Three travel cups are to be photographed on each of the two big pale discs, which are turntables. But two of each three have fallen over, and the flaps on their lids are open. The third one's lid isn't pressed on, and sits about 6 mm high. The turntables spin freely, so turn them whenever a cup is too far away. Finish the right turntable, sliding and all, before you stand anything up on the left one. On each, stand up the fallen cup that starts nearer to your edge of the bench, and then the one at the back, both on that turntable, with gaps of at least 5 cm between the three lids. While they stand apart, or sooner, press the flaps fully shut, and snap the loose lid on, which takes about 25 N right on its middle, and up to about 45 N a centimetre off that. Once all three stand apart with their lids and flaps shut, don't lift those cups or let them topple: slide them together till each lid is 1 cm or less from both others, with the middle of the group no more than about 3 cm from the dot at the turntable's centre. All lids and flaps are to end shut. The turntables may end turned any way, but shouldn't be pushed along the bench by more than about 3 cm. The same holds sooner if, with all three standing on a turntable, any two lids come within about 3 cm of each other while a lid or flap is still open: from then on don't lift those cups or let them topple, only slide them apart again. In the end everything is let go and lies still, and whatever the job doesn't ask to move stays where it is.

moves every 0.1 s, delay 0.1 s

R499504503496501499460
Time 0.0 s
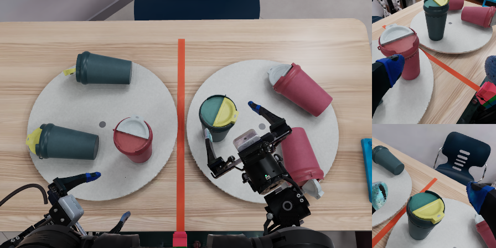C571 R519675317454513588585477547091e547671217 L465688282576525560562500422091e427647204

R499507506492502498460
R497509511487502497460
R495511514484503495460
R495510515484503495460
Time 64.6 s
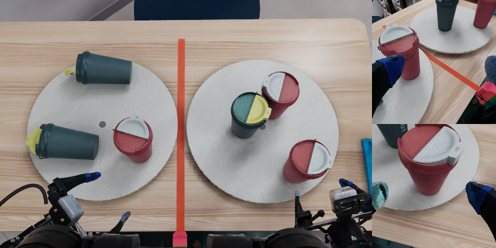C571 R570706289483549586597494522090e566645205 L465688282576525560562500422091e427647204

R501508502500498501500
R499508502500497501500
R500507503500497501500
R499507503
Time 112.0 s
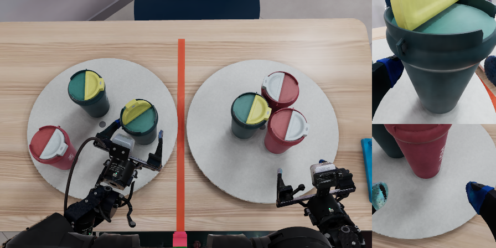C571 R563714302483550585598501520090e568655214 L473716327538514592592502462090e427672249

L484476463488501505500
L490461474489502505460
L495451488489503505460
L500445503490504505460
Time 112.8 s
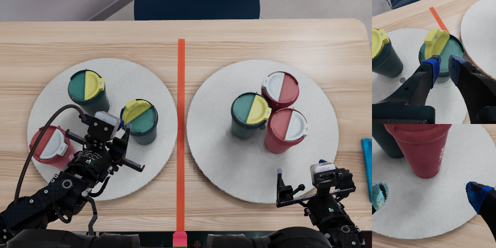C571 R563714302483550585598501520090e568655214 L469689319537552577589502455005e407650248

L506490520488504506500
L505497512492503503500
L502501510491501505500
L502507507486502507500
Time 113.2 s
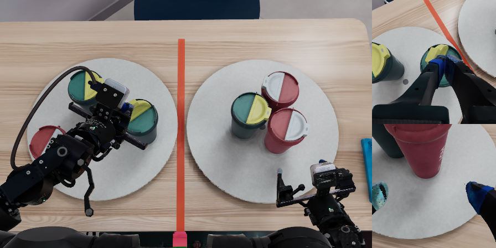C571 R563714302483550585598501520090e568655214 L471685325537566566587502450000e410653258

L503501508492502504500
L501502505491501505500
L503505501485501508500
L505502500485501508500
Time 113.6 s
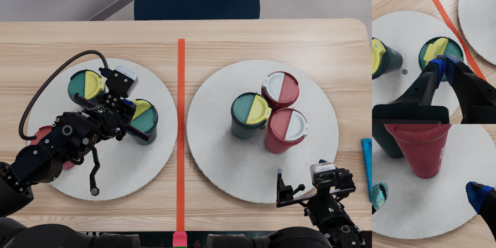C571 R563714302483550585598501520090e568655214 L473687326532579552585501447000e414655266

L505501498486500508500
L502502498491500506500
L502501499494500504500
L501503497492499505500
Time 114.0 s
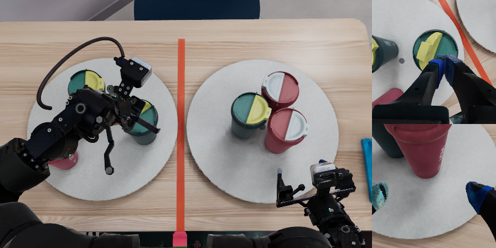C571 R563714302483550585598501520090e568655214 L475687325524589538584500446000e420654275

L502501499495499503500e502490511
Le497490505
L497501500
L497501500
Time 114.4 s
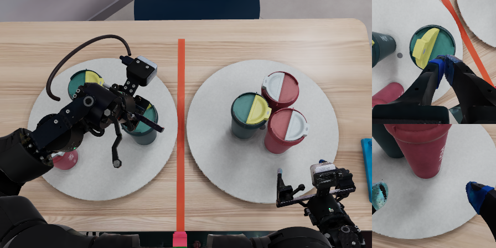C571 R563714302483550585598501520090e568655214 L476688324521592533584500446000e421652279

L498501500
L498500500
hold
hold
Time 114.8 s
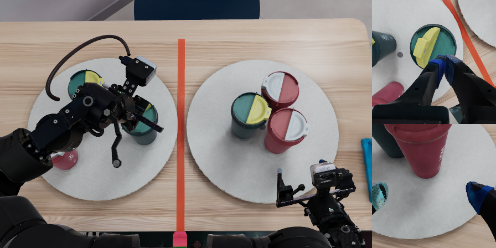C571 R563714302483550585598501520090e568655214 L475688324521592533585500447000e421652279

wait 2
L494513505
L487527509499499501500
L487525505498498501500
L491520505
L492519509e499499500
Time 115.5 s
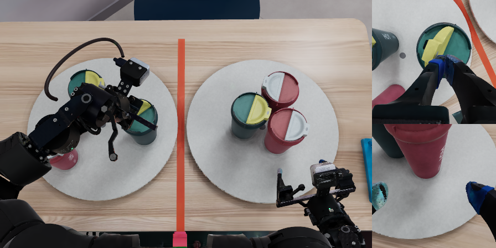C571 R563714302483550585598501520090e568655214 L472695327520592533586500448000e420653277

L494520506e500500500
L497518501
L499513497498501501500
L499511491495501502500
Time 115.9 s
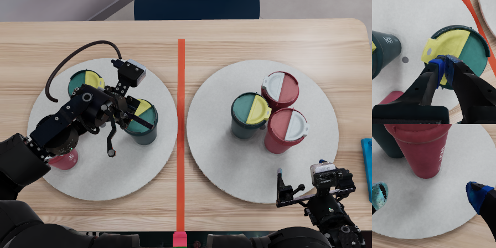C571 R563714302483550585598501520090e568655214 L469701330520592533586500449000e420653276

L500508491496501501500
L499509490496501501500
L501499496498501500500
L504490501501501499500
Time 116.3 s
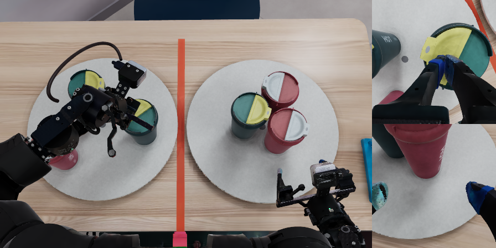C571 R563714302483550585598501520090e568655214 L469702330519593533586500449000e420653276

L505479500
L504471499
L502479501
L502493501
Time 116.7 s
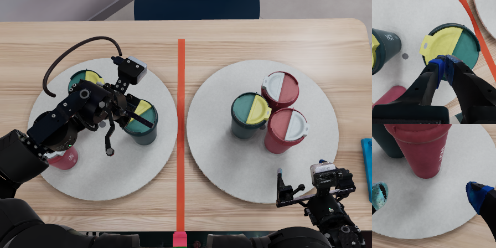C571 R563714302483550585598501520090e568655214 L470695329520593532585500448000e419652277

L501499499
hold
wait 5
L500500496503497499540
L499499493505495498540
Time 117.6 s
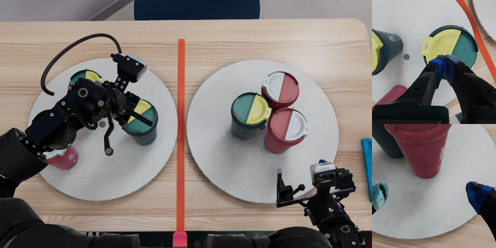C571 R563714302483550585598501520090e568655214 L470694329520592533586500449006e419651277

L497499487508492496540
L497498484511489495540
L498500479511489495540
L499501479511489494531
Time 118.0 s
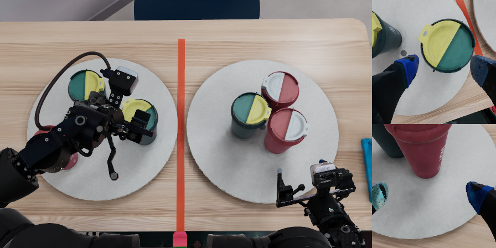C571 R563714302483550585598501520090e568655214 L469694324520586547592500461067e415653269

L500507480510488495515
L502513481510488495505e514538454
L507522483509487494500
L507526486507487496500
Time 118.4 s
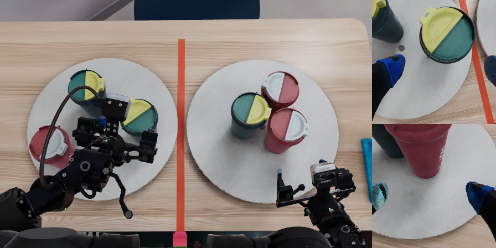C571 R563714302483550585598501520090e568655214 L469696317515575564598499478090e416661256

L506520490504492497500
L503517495503493499500
L502515499504493500500e524514478
L505516497503493499500
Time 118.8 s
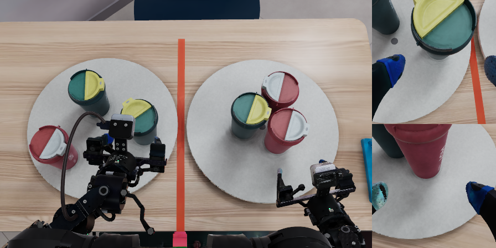C571 R563714302483550585598501520090e568655214 L471703314510569572599497490090e425671243

L503514497503494500500
L502511498503496501500
L502508498e518506484
L502507499501498500500e521506483
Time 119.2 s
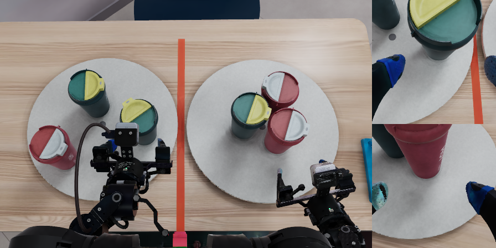C571 R563714302483550585598501520090e568655214 L472708314505566575600497497090e432674237

L500508500502495500500
L501509499502496500500
L502509499502497501500
L501506499e521503487
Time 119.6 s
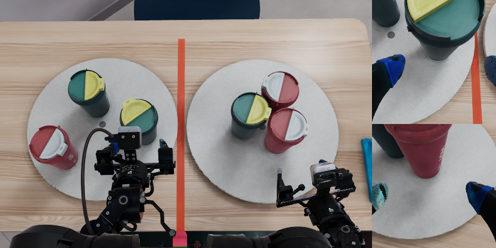C571 R563714302483550585598501520090e568655214 L473710314501563577600496502090e438676232

L501503499e518502488
L499502499
hold
L500502499
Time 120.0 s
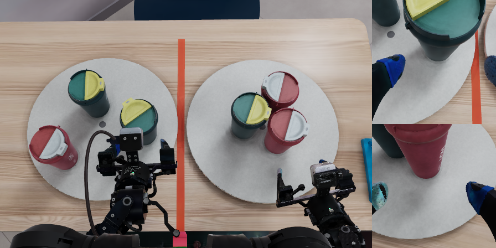C571 R563714302483550585598501520090e568655214 L473711314500562578600497503090e443677229

hold
hold
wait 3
L500507504502497500500
L500513508504494501500
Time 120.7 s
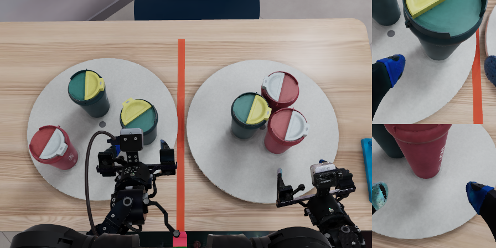C571 R563714302483550585598501520090e568655214 L473712314499562578600497503090e444677229

L498520517506493503500e529506503
L497522525509493504500e532507510
L496517518505494502500
L496511516503497501500
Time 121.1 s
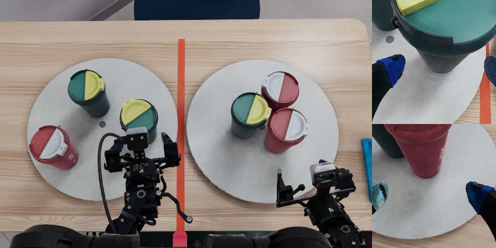C571 R563714302483550585598501520090e568655214 L473719320490555583599501512090e453679231

L496506521506498501500
L497504517504499501500
L498503509
L499500505501500500468
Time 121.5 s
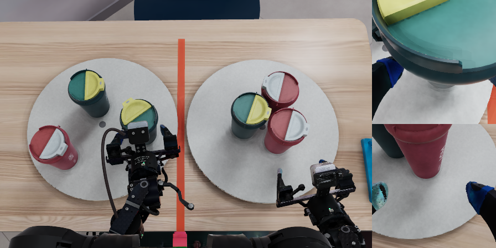C571 R563714302483550585598501520090e568655214 L472722326488551585599501514090e456680236

L499499503501500500468
L500499502501499500481
L499499502501499500486
L496499502501500499486
